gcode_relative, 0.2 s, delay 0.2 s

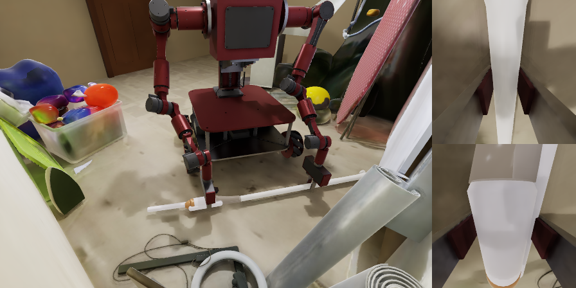R 462 -280 39, 0 0 -100, 100 0 0, 56. L 483 290 37, 0 0 -100, 100 0 0, 26. Base. Camera 1163 -403 873, -80 19 -56, 23 97 0

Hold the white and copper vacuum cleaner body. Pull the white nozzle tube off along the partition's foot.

T1 G91 G1 X0.4 Y-11.2 Z0.5 A0.0 B0.0 C0.3 S16.1
T2 G91 G1 X-2.5 Y-11.2 Z1.0 A0.0 B0.0 C0.3 S0.0
